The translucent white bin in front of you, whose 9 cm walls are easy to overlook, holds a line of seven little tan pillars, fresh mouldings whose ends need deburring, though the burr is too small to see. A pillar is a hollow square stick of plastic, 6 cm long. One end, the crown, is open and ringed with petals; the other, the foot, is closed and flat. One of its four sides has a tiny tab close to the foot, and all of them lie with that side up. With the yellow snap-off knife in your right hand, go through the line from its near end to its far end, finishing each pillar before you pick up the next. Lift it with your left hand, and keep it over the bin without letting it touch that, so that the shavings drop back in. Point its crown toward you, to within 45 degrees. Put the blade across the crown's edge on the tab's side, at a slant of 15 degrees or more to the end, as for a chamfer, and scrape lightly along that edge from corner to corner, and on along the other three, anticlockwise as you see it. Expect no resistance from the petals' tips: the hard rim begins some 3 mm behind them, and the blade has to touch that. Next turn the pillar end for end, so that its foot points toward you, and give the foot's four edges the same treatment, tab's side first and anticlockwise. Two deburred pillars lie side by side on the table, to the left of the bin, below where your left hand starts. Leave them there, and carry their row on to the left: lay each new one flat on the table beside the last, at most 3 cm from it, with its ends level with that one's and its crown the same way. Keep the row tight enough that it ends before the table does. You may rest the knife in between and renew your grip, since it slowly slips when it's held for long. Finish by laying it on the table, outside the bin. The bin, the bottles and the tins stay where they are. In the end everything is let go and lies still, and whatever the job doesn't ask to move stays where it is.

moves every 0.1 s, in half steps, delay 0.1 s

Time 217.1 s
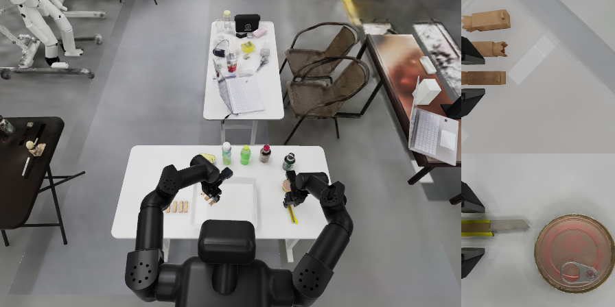C557 R584841386499600501599501515041e598727334 L481836392501600500571500430029e442728349

R502512497 L501528498
R502510497 L501522498
R503506495 L501514498
R501506494 L501510498e499518494
R501504494498498499460 L501504498500500500471e496514495
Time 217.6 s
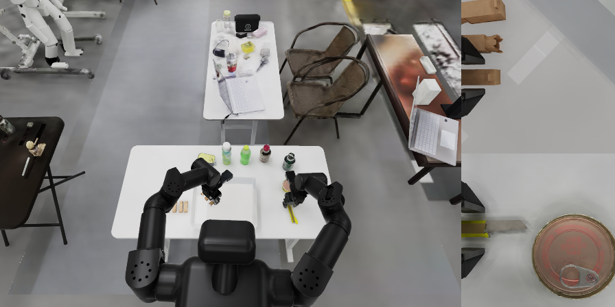C557 R584843387499600501599501515041e597728334 L480841392500600500571500429029e444731349

R503504495498498499460 L503502495498498499471
R499502497498498499471 L501500498500498500482
R501502498500500500478 L501500498500498500484
R501502498500500500478 L503500499498500499484
R501502498500500500478 L501500498498500499484
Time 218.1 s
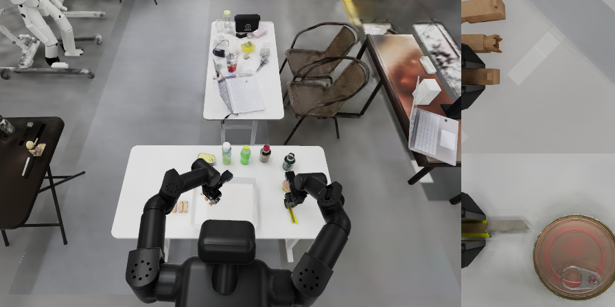C557 R584843386499600500599501516023e597727334 L481841391501600499572499430017e442732348

R499482497 L500474500
R499462497 L500448500
R496428500 L504432505503496488490
R490408501 L505430503504492479490
R478392493505492503490 L503432502505486470490
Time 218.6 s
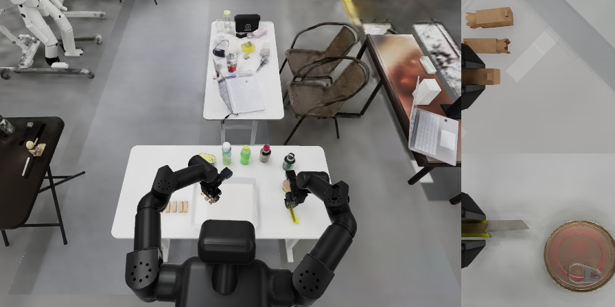C557 R583832384500600499599500516023e602721331 L480830391507600500573495432017e433727348

R470386488507484504490 L512432500506484464490
R465402485507482504490 L509446496503486469490
R465422485508484505490 L511456493501490472490
R465434481507482504490 L514460492501490475490
R479456489505488503490 L507476497501494484490
